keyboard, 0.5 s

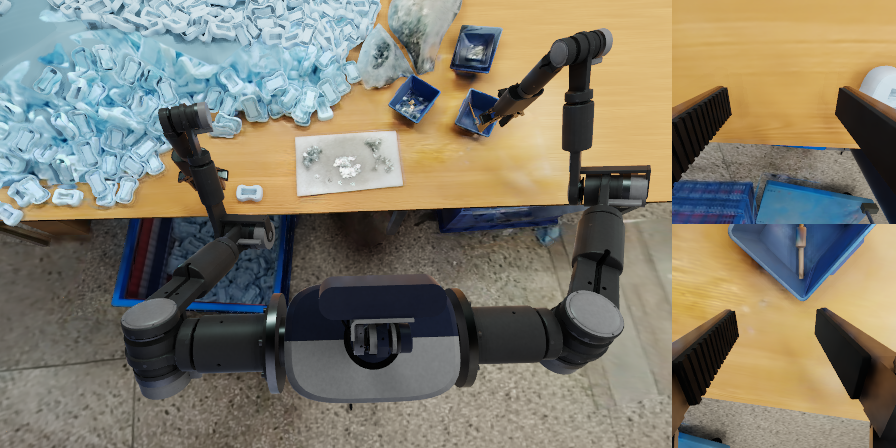R 461 957 603, -3 99 11, 96 0 27, 58. L -385 1049 443, -3 100 -6, 100 3 5, 75. Camera 1090, 0 95 30, 100 0 0

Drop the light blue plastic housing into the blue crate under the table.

R> a2 r4 s14 L> d4 r1 s1 q6 j1 x7
